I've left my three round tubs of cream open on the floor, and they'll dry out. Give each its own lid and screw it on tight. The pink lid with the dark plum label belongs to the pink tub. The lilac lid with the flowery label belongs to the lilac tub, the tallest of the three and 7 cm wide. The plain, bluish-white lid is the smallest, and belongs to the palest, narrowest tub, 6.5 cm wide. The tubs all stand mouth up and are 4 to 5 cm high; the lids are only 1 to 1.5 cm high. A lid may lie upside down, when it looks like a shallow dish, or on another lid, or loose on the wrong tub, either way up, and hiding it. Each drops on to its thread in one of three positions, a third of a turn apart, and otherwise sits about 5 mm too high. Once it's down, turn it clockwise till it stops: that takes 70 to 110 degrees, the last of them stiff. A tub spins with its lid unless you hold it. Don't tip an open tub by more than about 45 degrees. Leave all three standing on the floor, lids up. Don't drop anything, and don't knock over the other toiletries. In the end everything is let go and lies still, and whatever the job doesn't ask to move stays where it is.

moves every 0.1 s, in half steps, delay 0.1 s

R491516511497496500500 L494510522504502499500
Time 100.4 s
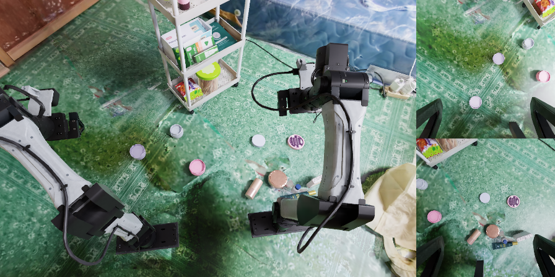C562 R555646353496588548600501507098 L388646338495587549599500510098

R483532525493492500500 L486520545509506499500
R471550536490488500500 L483534565514508495500
R467558539488488501500 L491542576515512489500
R466556535490488500500 L500538574515512489500
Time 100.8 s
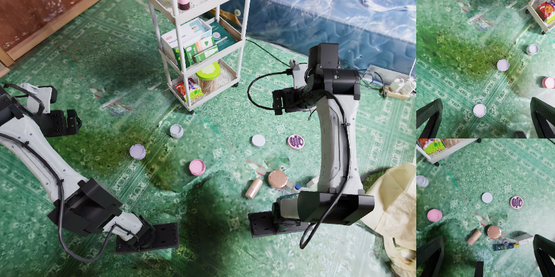C562 R552652357493589545599502512098 L383649345494585553600502509098

R463554531490488500500 L506536577516512488500
R460556529488488501500 L507536579518512487500
R461554528488490501500 L510536572517512485500
R460556527489490498500 L513540572517514485500
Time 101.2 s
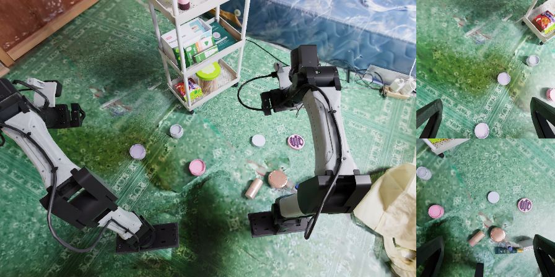C562 R545661363490592539598503520098 L381655357498580560600501503098

R456558524489490498500 L516542577518516484500
R459554522489492498500 L519538570517516485500
R460558519489492498500 L523542570515516484500
R455562520489490498500 L526542573518516484500
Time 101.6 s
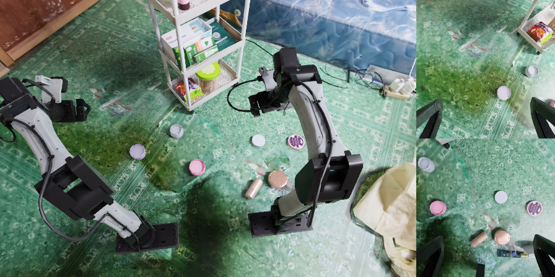C562 R538670367487594532596504527098 L380662369504574567600498496098

R458556513490490497500 L527538564517516485500
R455558510488490497500 L535544561514518482500
R453560510489490495500 L536544563517518483500
R457556509489492495500 L537538557515518484500
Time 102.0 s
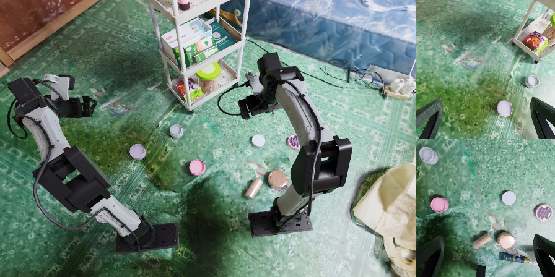C562 R530679370485595526594505534098 L381668380511566574599496489098

R456560504488492494500 L543544553514518482500
R454562501488490494500 L544544554515520484500
R458556500491490494500 L544540544513520483500
R456560494488490494500 L550546542512520482500
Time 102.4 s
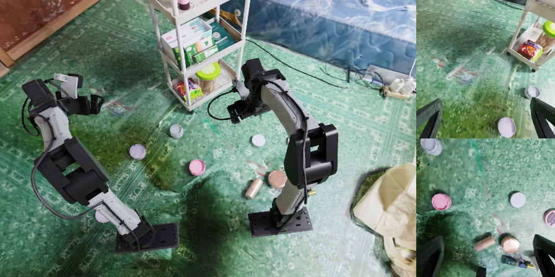C562 R522688371486597519591506541098 L384675389519559579598495480098

R454562494490490493500 L553546543514522482500
R458558493491492494500 L551542537513520483500
R458562486490490493500 L557546531510522483500
R457564484490490493500 L559546531513524483500
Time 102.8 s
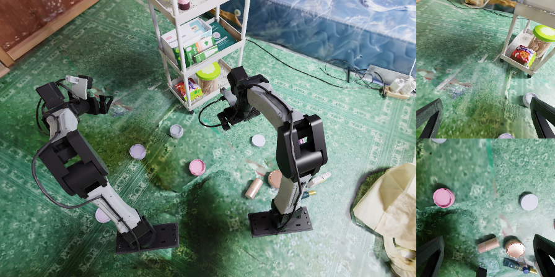C562 R515698370487598513588506547098 L389682396528551581596493471098

R459558485490490493500 L556540526511522485500
R460562479489490491500 L563546519510524483500
R459564478490490493500 L566548516510524483500
R462558478491490491500 L561542513508522484500
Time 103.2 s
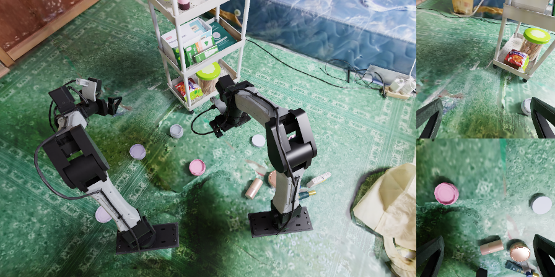C562 R507707367489599506584506553098 L395688401537543582592494462098

R463562470490490490500 L566546506507524483500
R463564470491490491500 L568546505511526485500
R469558471491490491500 L563542501507524485500
R470562465490490490500 L568548495505524484500
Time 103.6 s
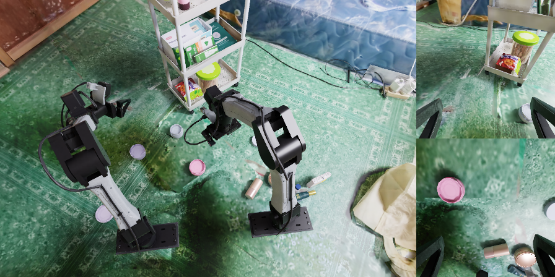C562 R500716363492600501580506559098 L402694404547535581588494452098

R469564463490490490500 L571546493509526486500
R471560464493490490500 L566542489507524485500
R475562459492490489500 L570548484504526485500
R477564455492488489500 L572546480505526486500
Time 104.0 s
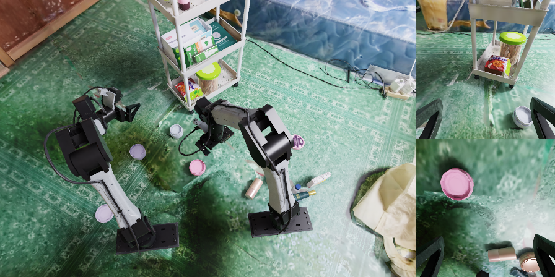C562 R495725357495600495576506565098 L411701404556528578582495443098

R481558460493490490500 L565540480505524486500
R483562453492490489500 L569544472502526486500
R485564452493490487500 L569546470505528486500
R487558455493490487500 L565540470503526488500
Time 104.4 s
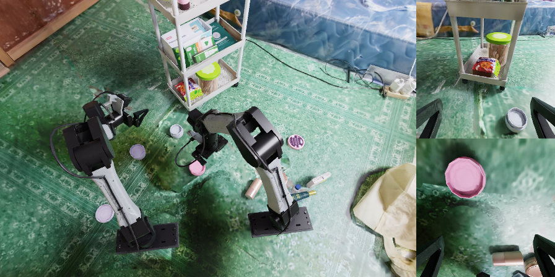C562 R490734350500600491571506570098 L419707402564522574576497435098

R487550465497492490500 L569548462503528488500
R483542483501496494500 L573546457506530488500
R486532491 L562540460502526489500
R486526501505500496500 L561540461499524488500
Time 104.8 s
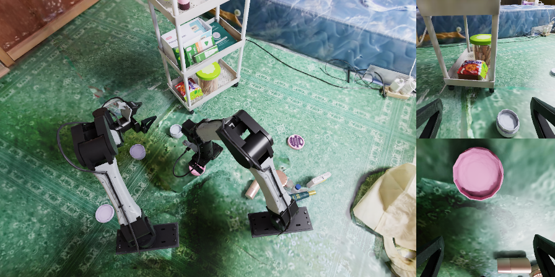C562 R487742345503599489567506574098 L428713398573516567568500426098

R481518511507502500500 L554532466504522492500
R479514515509502499500 L551534465501522492500
R482510516507504500500 L540530471497518492500
R474508522510504503500 L531522485502514496500
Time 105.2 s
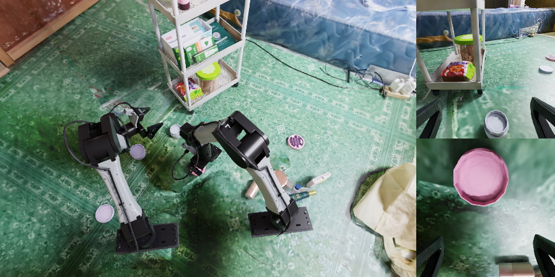C562 R486745345504599490567504574098 L434718395579512561561501421098

R470506527511504505500 L526516498507510500500
R469506525511502502500 L525516504507510503500
R472506523510502503500 L521514509507508503500
R477504519508502501500 L515502511510506503500
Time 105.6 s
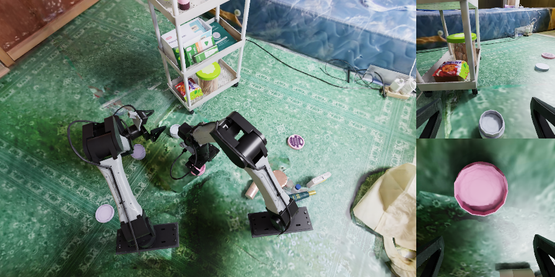C562 R483746347502600493568503573098 L437721394580511558558503419098

R478504518508502501500 L514502512511506505500
R475504520508502501500 L512506513511506505500
R472504520510502503500 L515506517512506506500
R477504519510502503500 L512506513511504505500
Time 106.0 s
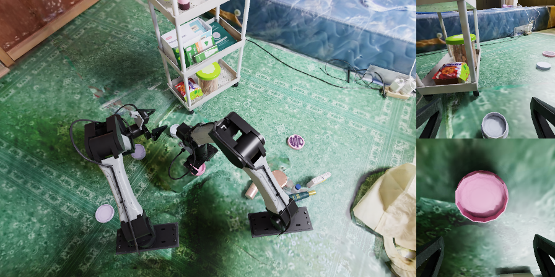C562 R481747348502600495568502573098 L438722395581510558557507418098

R482502516507502503500 L510502510508504504500
R487500512 L509500509505502504500
R488500511 L507500507504502502500
R487500512 L507500507
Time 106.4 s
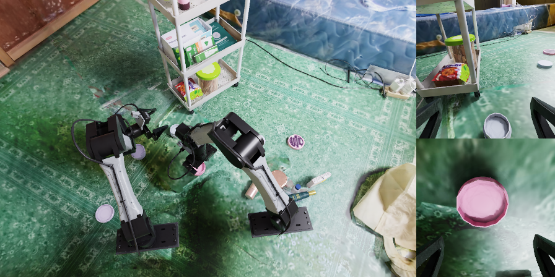C562 R480747349501600497568502573098 L439722396581510557557509418098

R487500512 L506500505
R487500512 L506500505
R487500512 L506500505
R487500512 L506500505
R491500509 L507500507
R494500505 L506500505
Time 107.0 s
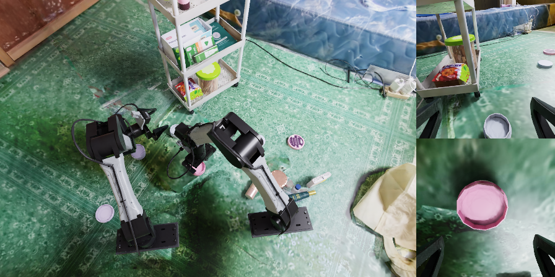C562 R479747350500600498568501573098 L439722396582510557556510418098

R497500502 L504500505
L502500503
hold
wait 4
R494510502
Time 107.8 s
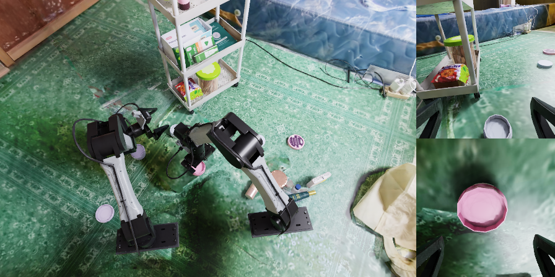C562 R479747350500600499569501573098 L440722397582510557556510418098

R488522504
R484534505
R485538503
R487534502
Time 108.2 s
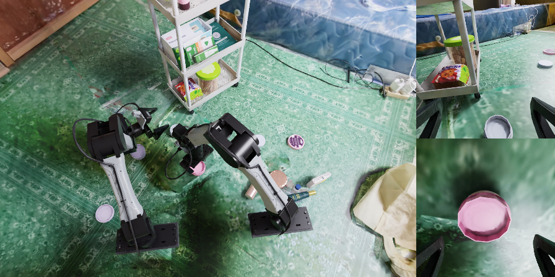C562 R476751351500600499568501573098 L440722397582510557556510418098

R493520500
R496516501
R497514502
R498518501
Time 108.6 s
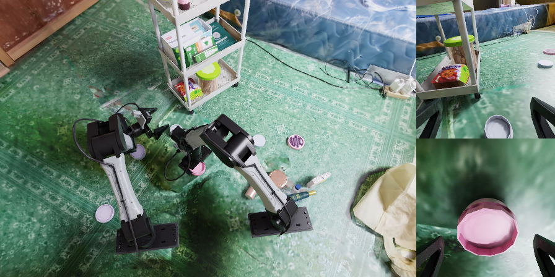C562 R475756351500600499568501573098 L440722397582510557556511418098

R502518499
R500518497
R502516499
R502514499
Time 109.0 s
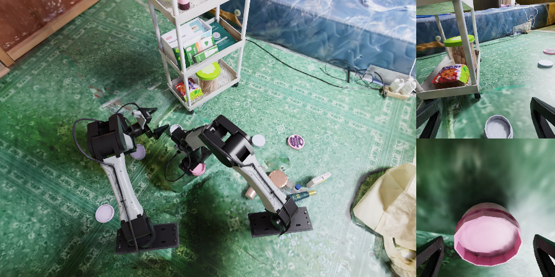C562 R475759351500600499568501573098 L440722397582510557556511418098

R502508499
R502504499
hold
hold
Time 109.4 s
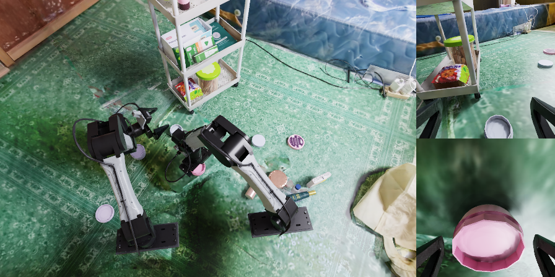C562 R475760351500600499568501573098 L440722397582510557556511418098

R502502499499500498460
R502502499499500498460
R502502499499500498460
R503500498499500498460
